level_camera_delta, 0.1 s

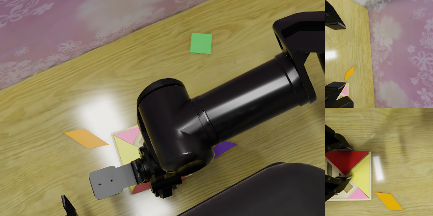R -17 1054 45, -13 99 -4, -31 0 95, 59. L -216 889 -15, -25 57 79, 95 -1 31, 107. Camera 1080, 0 99 16, 100 0 0

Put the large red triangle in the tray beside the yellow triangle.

R501502500501500500495
